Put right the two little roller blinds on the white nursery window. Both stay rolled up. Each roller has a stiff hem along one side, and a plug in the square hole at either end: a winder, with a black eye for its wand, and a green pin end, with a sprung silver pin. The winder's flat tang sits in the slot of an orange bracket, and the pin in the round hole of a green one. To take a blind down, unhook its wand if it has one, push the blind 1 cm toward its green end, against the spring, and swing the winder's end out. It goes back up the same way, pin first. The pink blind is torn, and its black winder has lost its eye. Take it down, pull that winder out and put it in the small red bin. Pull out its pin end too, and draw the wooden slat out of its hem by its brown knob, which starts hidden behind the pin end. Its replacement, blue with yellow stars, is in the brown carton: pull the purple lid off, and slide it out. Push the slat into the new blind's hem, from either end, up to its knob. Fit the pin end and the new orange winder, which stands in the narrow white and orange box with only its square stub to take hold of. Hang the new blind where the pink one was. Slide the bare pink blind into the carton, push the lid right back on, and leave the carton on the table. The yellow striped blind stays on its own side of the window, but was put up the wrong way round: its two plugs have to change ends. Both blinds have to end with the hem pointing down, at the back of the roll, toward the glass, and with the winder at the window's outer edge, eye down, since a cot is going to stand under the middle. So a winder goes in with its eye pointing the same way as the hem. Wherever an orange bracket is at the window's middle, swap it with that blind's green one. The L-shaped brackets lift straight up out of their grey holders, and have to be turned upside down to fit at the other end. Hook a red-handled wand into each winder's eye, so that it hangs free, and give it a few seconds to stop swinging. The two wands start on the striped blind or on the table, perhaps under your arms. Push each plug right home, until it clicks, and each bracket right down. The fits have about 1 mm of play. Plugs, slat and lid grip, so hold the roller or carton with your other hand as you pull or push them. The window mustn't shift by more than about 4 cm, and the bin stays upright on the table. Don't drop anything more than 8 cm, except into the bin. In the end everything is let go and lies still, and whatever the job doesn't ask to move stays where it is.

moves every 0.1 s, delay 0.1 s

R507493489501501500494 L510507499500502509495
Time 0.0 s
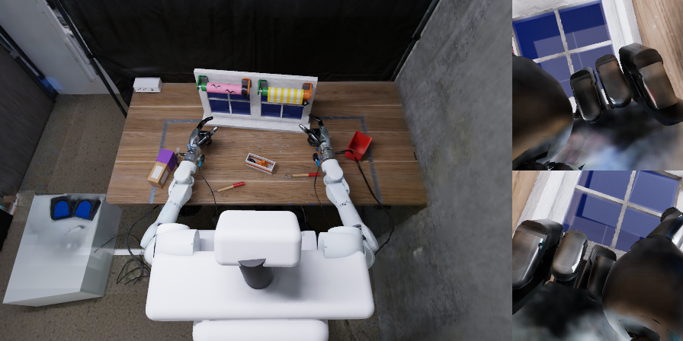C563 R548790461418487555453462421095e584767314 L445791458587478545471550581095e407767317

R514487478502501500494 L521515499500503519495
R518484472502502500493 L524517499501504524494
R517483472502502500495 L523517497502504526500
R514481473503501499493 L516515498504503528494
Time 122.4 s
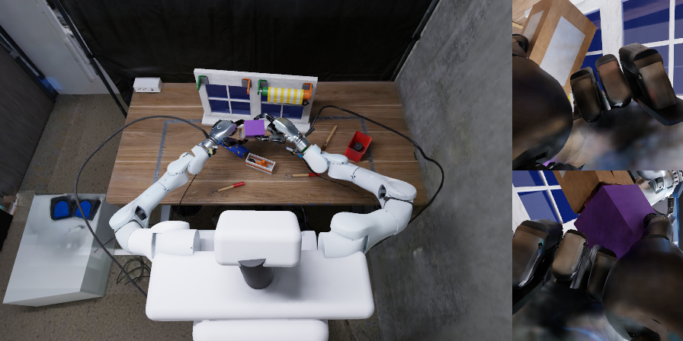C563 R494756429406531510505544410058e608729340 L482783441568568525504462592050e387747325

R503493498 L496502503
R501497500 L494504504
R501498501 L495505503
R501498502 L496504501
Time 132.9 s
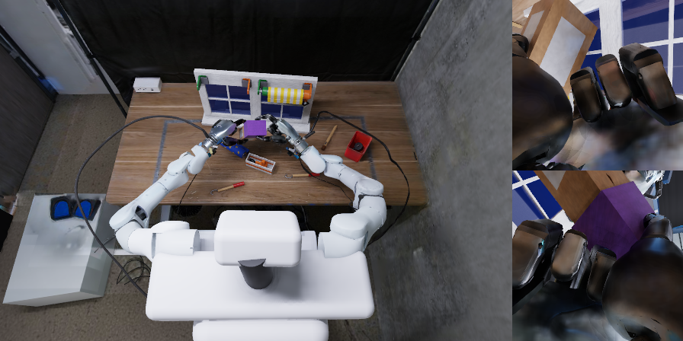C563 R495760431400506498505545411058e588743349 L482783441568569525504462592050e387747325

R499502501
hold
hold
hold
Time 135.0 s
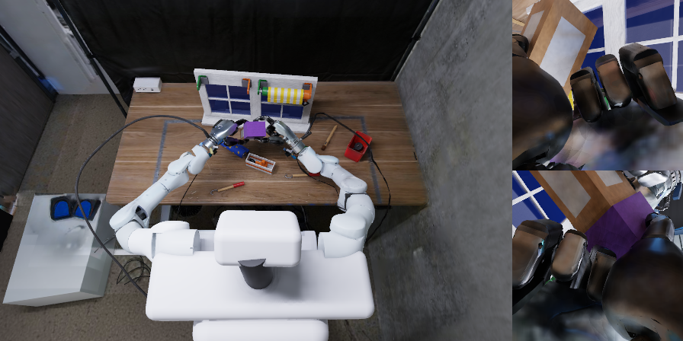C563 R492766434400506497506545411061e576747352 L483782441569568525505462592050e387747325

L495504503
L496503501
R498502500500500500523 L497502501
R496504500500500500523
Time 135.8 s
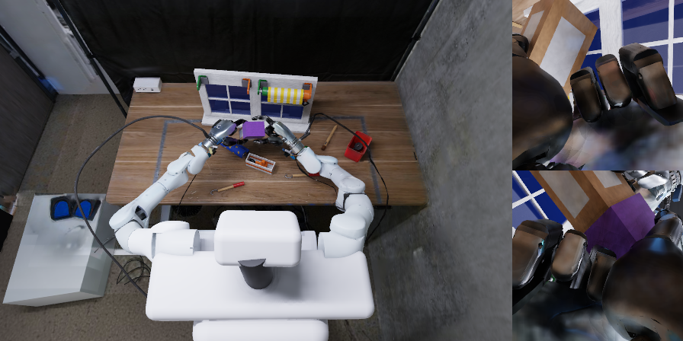C563 R491767434400507497506545411082e575747352 L481783441568569525504462592050e387747325

hold
R513500500
R525499500
R532499503 L499501500
R531500503 L497502500499499499490
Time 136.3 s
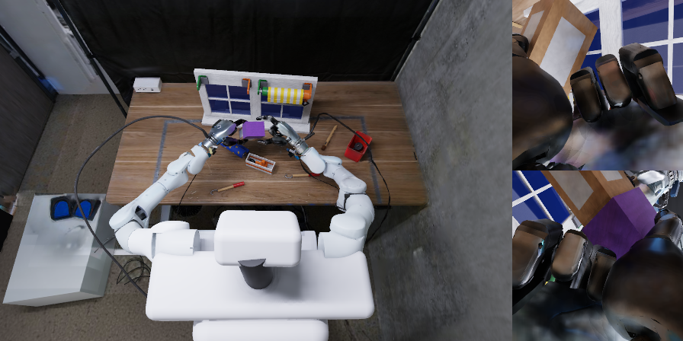C563 R496767434400506497506545411082e576747352 L481783441568569525504462592050e387747325

R521504503499501499500 L483510498496497497490
R512507504498502499500 L469518497493495496490
R506508500497502501500 L457523497492493496490
R505509499497502502500 L455522495492492495490
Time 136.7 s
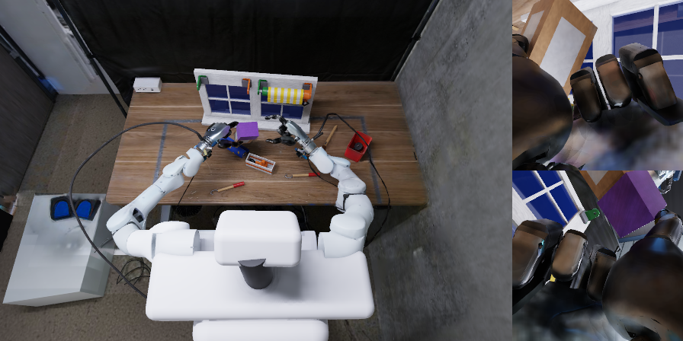C563 R505768435400506499504543410082e575748351 L473788441570567524497469595050e385746322

R502509497496502502500 L451522492492491494490
R501508496496502503500e513506488 L449522490493491494490
R500506494496501504500e511508487 L447520488493491494490
R499505495495502504500 L445518486493490494490
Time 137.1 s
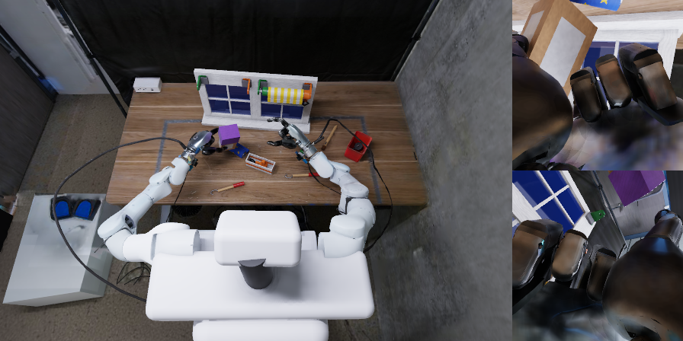C563 R507772434400503501500538408082e578750348 L453796438573563525483481597050e380743315

R500502497496503504500e515503489 L443516485494490495490
R501500495496502504500 L443515484494491495490
R500500494496502504500 L443512483495490495490
R503499495497502504500 L442509482496490496490
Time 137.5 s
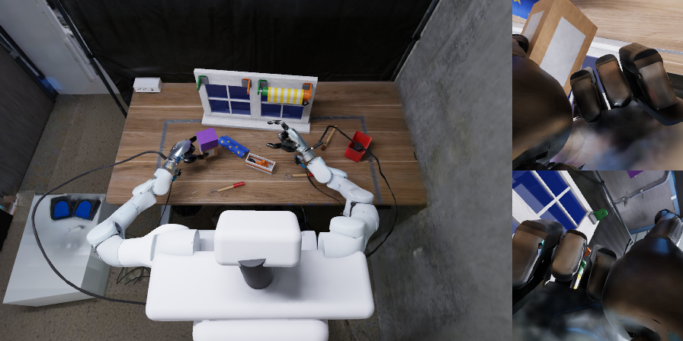C563 R507773433400498505495533406082e583752344 L430802432575559530468492594050e376738308

R504498494497502504500 L442507480496491497490
R506495496497503503500 L441505480497490497490e494490481
R510493496498503502500 L441502480498490497490e495492480
R510491496499503502500e518498486 L441499480498490497490
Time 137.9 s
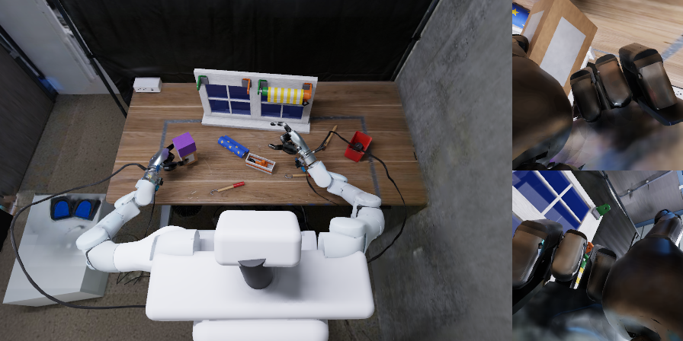C563 R509772431401494509490528405082e589751340 L407804425573556538455499589050e372733302

R514489496499503501500e521496484 L440496481499491498490
R518487495499504501500 L442496480500491498490
R524483494500505499500 L443499478500491499490
R527482491500505497500 L443501478500491499490e502505482
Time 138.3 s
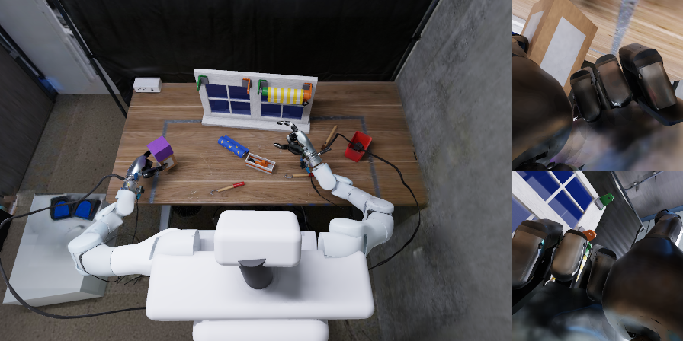C563 R516768429401494515484527405082e598748333 L383802417570553548443502582050e371729297

R529481490500504495500 L460511484500494499490e508521484
R527481489500503495500 L475517491501495499490
R514487494500501497500 L490520498
R503495498 L496524500
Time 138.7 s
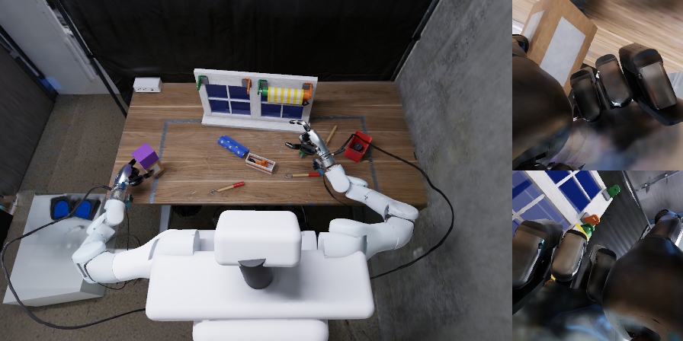C563 R528762426402500521480528406082e610739326 L369807412567552553436503577050e373736293

R498499499 L499519500
L499510500
L499504500
L501504500
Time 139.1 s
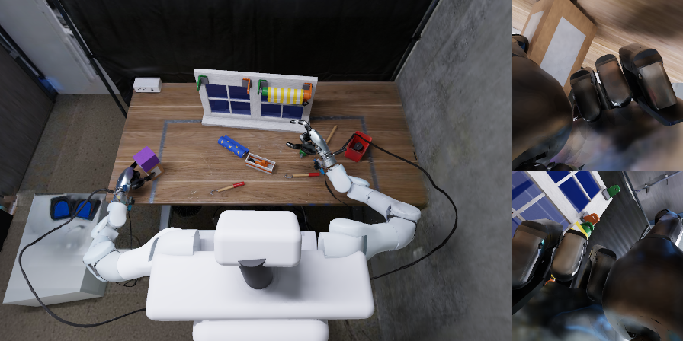C563 R528761425402501520481528406082e611738325 L369813412567552554436503577050e377743295

L501503499
hold
L501501499499501500514
L501501499499501500507
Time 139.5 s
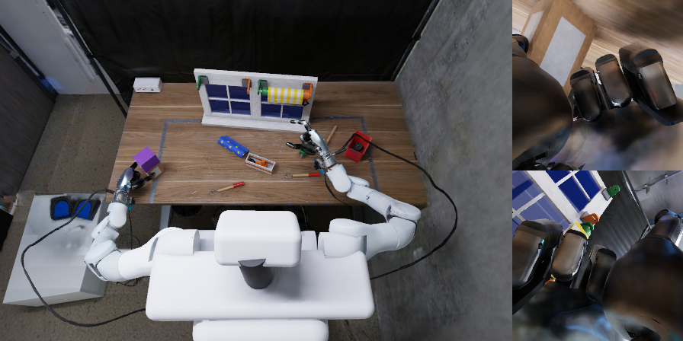C563 R528761425402501520481528406082e611738325 L369814412567552554436503577050e378744296

hold
hold
hold
hold
L501503499500500500521
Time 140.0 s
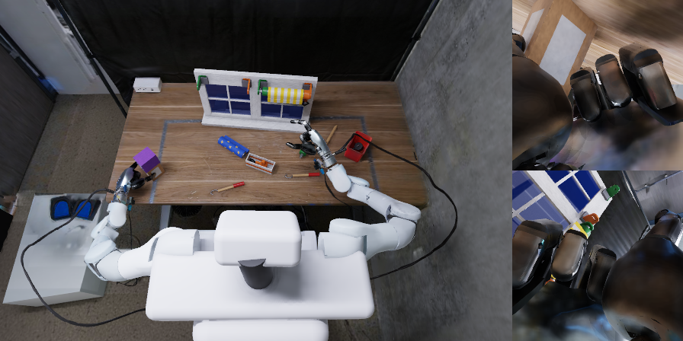C563 R528761425402501520481528406082e611738325 L369814412567552553436503577055e378743296

L501505499500500500521
L501504499500500500509
hold
hold
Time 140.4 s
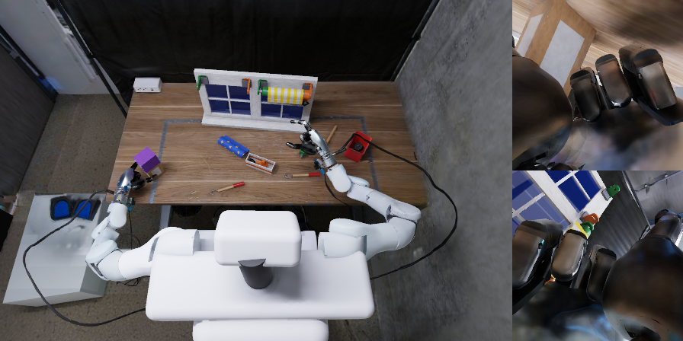C563 R528761425402501520481528406082e611738325 L369815411567552553436503577073e378744296

hold
L493493493
L484487486
L478483484
L478484483
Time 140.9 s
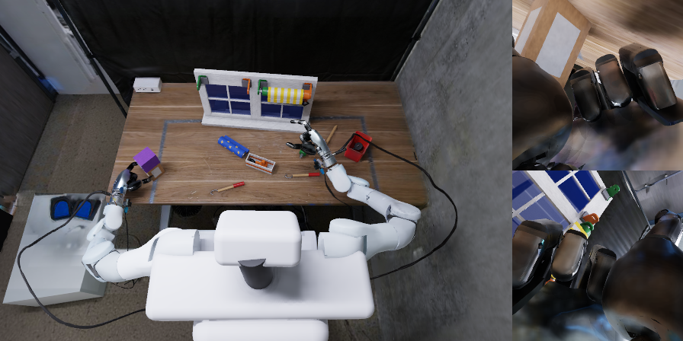C563 R528761425402501520481528406082e611738325 L365812408567552553436503577073e377742294

R498498499501500500500 L484486477
R496497498502499499500 L489488472500500498500
R491495497503497498496 L506493458499502494500
R488492496505495497500 L518498446499503492500
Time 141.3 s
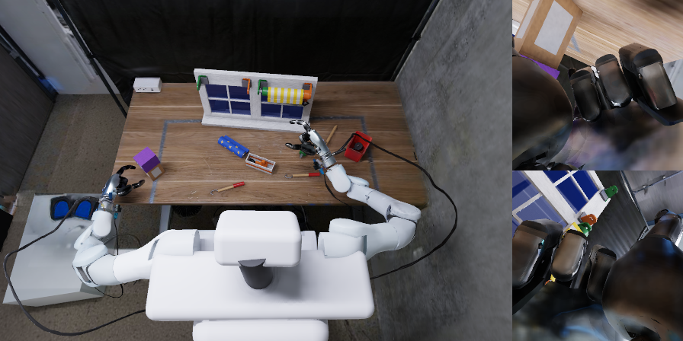C563 R526760424402501519482529406082e611738326 L360806398568550553437504577073e374736289

R486490495506495497495 L522496440498502491494
R488491495506495496500 L520490441498501491494
R486491494506494496495 L519483443499501492495e497473464
R485490493507494496500 L518480442498501492500e500474460
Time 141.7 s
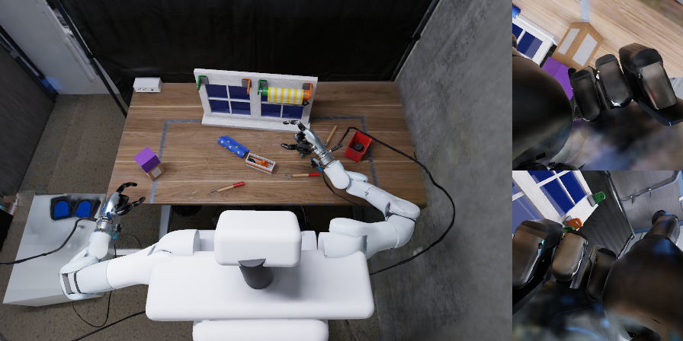C563 R521757422401505511492537407075e610737328 L367803375575542551440513579068e371726279

R482490491508493494500 L512470447499499492500
R480490490509491493500 L512464453499499493500
R473489487512489492494 L515467455496498495493
R469490484513488490494 L515467459495497496493e507449459
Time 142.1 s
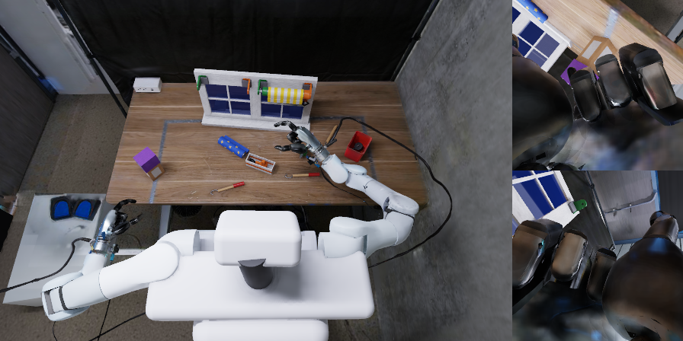C563 R512754417401514500507548412071e609736332 L373792353579536550441522577064e371712266

R466493481516486486495 L517480473493496499495e512456458
R463495480519484484500 L518492486492495502500
R465499484520485483495 L521512504492495504500
R470503489520487482500 L520530512491494505500e509498483
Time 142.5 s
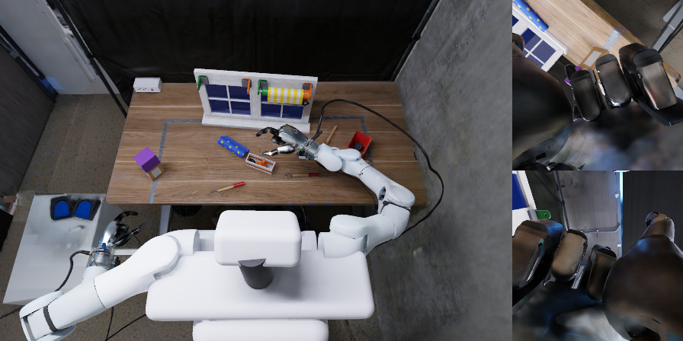C563 R497754408408537485536561430061e606733339 L379789342575542551435530570057e374697253

R477506496519490483500 L522538523493493505494e508515486
R480505500518492485500e490493516 L522539531495492505494
R485506505517494486493e490494514 L526536540496493505495
R487505509516495487493 L527533544497494504500
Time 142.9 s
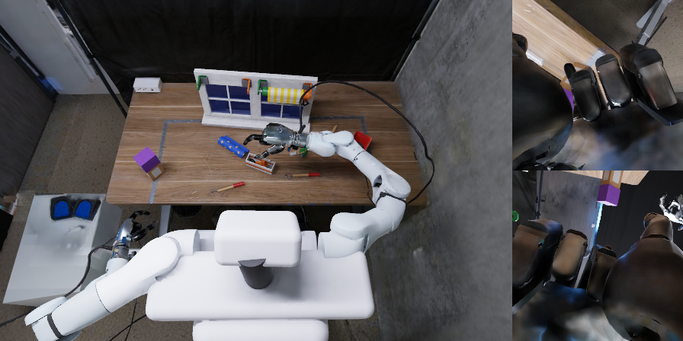C563 R488758405423562485561564454056e602729346 L386805351564555554425530559050e375702251

R490504513515496487495 L527524552499494503495e495536521
R492503514515497488500 L526519555499493503500e498539522
R495502517514498489500 L526507559501493503500
R496502518513499490500 L527500560502495503500
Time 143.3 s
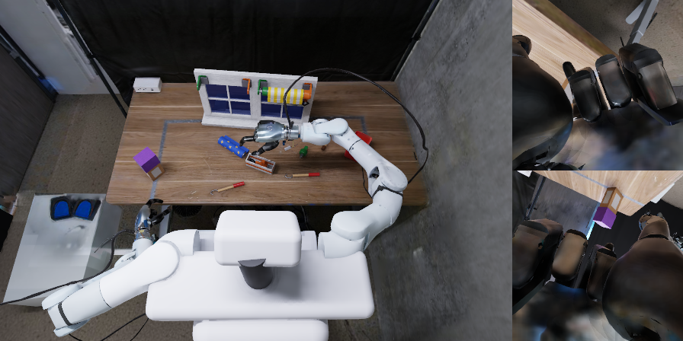C563 R485761409436576494574560469048e599726351 L393815368556560558418528550044e373714259

R497500520513500490493 L525491559502495503494
R497499521512500490493 L523485559502494502494e510544517
R497496522512500491495 L522475558504494502495e516549512
R499496523512500492500 L521469557505493501500
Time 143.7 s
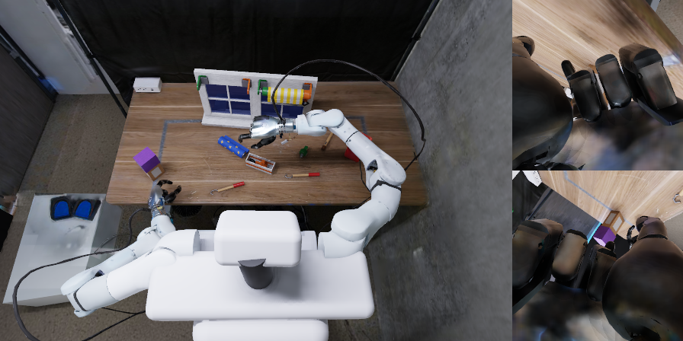C563 R484762417450586509584551481039e597721356 L402812394545562564412522542037e375730271

R501496524511501492500 L518462555505493501500
R500494525511502492500 L517459551505494500500e522543527
R501493526511502493493 L515454547505494500494e528545526
R501492525511502493493 L513451544505492500494
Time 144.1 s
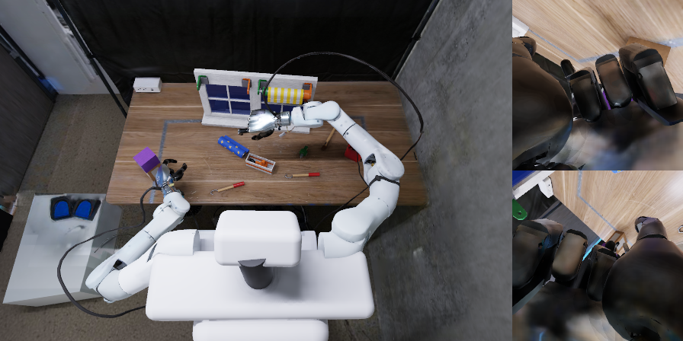C563 R484762426461589524590542487035e595717359 L407798415537559572407518533033e382747282

R501490527511503493495 L511444541506492500495
R501488528512503493500 L511443537506492499500
R501487527511502494500 L510441533508493499500e540532539
R502486526510502494500 L512440530509494498500e542527539
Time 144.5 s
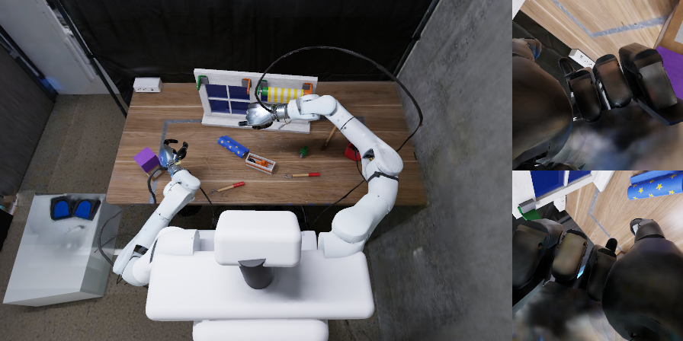C563 R485759437472588538593534490027e593714361 L411778430527553580404515523026e393761297

R503487524509503495500 L515442526509496497500
R502489521508503496500 L514439525511498498500
R501490519507503496500 L513439523513499499500
R500489518506502496500 L514441522513499499500e524504530
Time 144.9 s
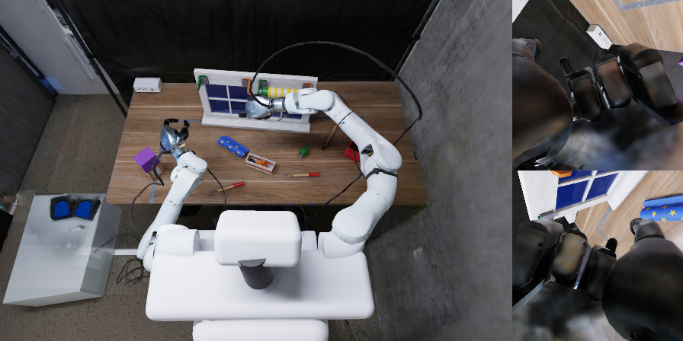C563 R486754446480584550595528490027e591710363 L416754441524541588403515519026e406767311

R501488520507502496500 L515442521512499499500e528503532
R503488522508503496500 L517443520511499498500
R502484527509504496500 L513443523511497498500
R501481530510505495500 L511445527510494498500
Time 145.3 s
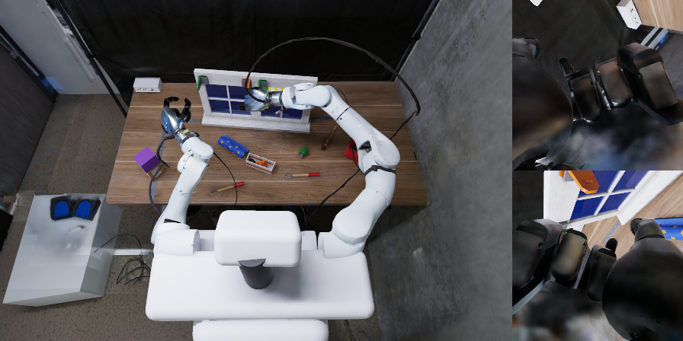C563 R487749454487580559597523490027e588707365 L421730449522524594403514519026e417767325

R499478533511505495500 L511472537503492499500e543487546
R498479534511505495500 L513498545496491500500e549483544
R496485527508504496500 L516533542488493501500
R495491519506503497500 L512549534486494502500
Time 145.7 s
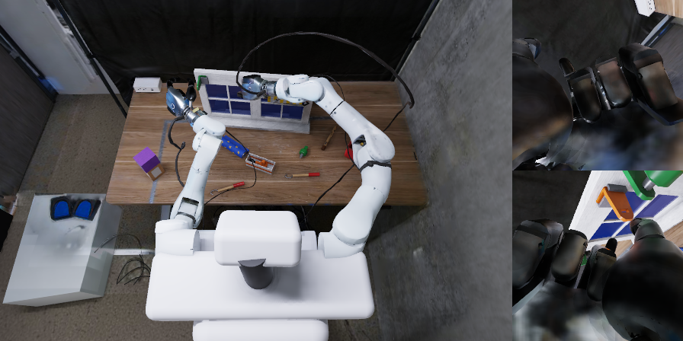C563 R487741466497571570597518486027e583704368 L425722464511522597401514507026e432762341

R495498513504502498500 L510558528485496503500
R495501511 L512558525486498503500
R497506513 L509546524491499503500e522493507
R499510517501500500500 L507534524494499502500e522492507
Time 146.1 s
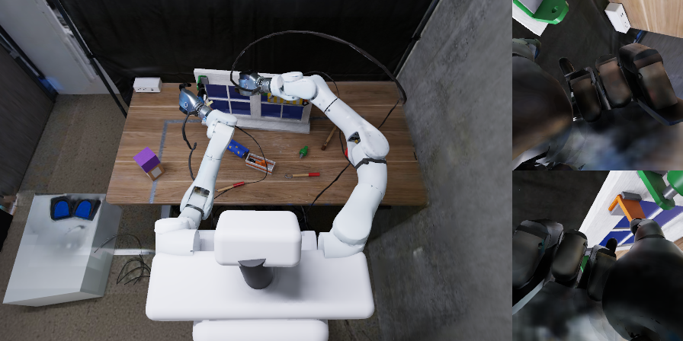C563 R484741472500568574598516485027e579703370 L429743475504540592401510500026e441758348

R501508511 L505521515496500499500
R501504504 L499507504
L497500500
hold
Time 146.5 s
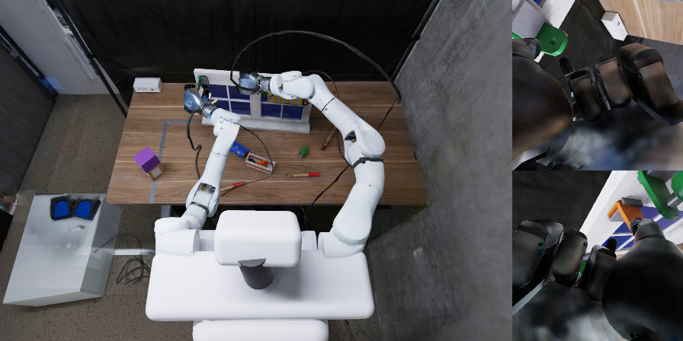C563 R484743475500567574598516486027e577703371 L431750480504544590400510500026e446756349

hold
hold
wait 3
R500505506 L500503506
R500509511 L500507513
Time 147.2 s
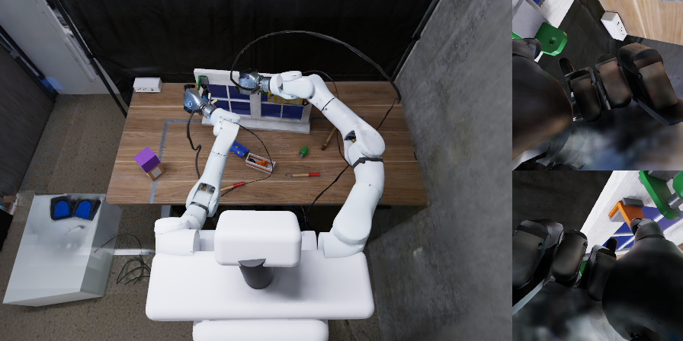C563 R484743475500567574598516486027e576703371 L431750481504544590401510499026e446755350

R502513514 L500510516
R502512514 L500511516e514493505
R502510512 L500509513e516493504
R502508510 L502511511
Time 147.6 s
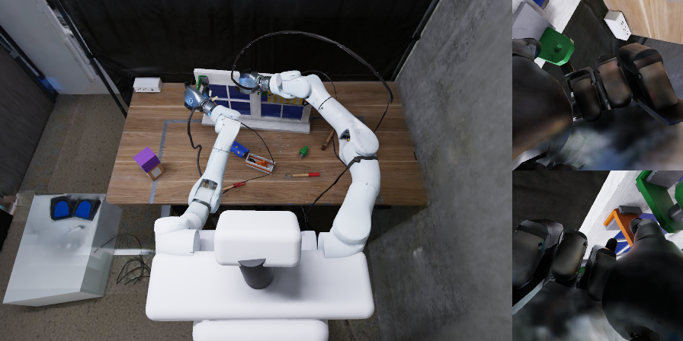C563 R484748480500567574598516486027e572703372 L431752487503543590400509499026e448753352

R501505508 L499507507
R502503506 L500503505
R502504504500501500482 L500501505500500500482e509496502
R501505503500501500482 L499499506500500500482e510495502
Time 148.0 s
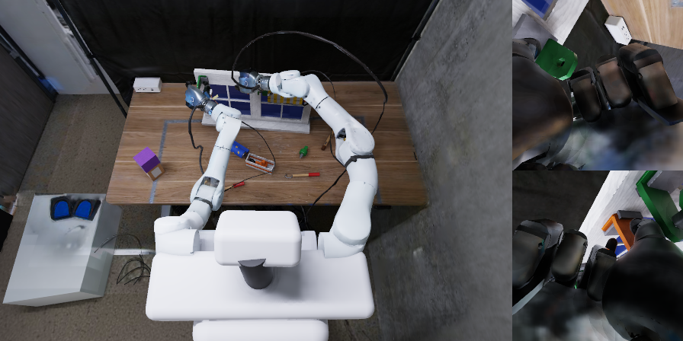C563 R484749483499567574598517486019e570703373 L431754489504543590400510499019e450751353

R500504501500501499489 L500502503500500499489
R501504500 L501503501
R501503499 L501503501
R501503499 L501503501
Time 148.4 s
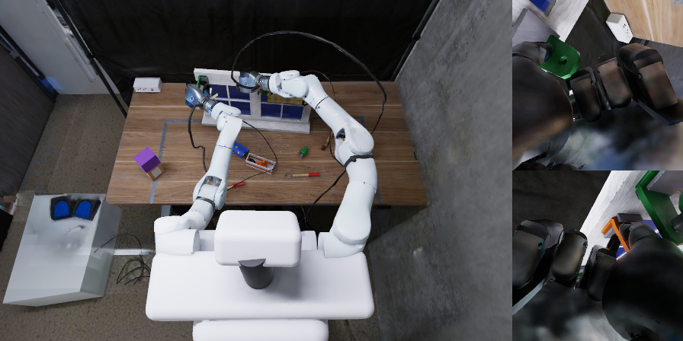C563 R484750483500567574597517485004e569704373 L430753490503543590400509499004e453750353

R501504499 L501503501
R501503499 L501503500
R501503499 L501503500
R501503499 L501503501
R501503500 L501503501
R501503500 L501503500
R501503499 L501503500
R501502499 L501503500
R500502500 L501503500
R500502500 L501503500
R501502500 L501503500
R500502499 L501503500
R500502500 L501503500
R500502500 L501503500
R501500500 L501501501
R501498501 L501499502
R501496502 L502497502
R501495502 L502495503
